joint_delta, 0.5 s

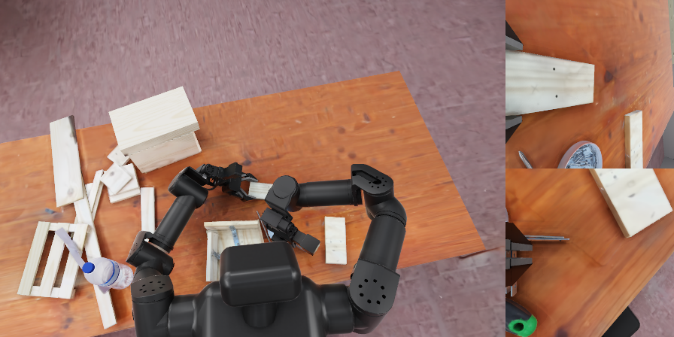R joints -76 -31 106 -107 21 -61 82, 214 -123 33, -18 -24 -95, -79 62 0, 8. L joints -33 22 -41 -75 1 7 -72, 440 -9 18, -15 -81 -57, -98 19 -1, 64. Camera -10 0 1226, 41 -1 -91, -7 -100 -2

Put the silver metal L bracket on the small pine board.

R506470504468513506502499 L500500500500500500500459
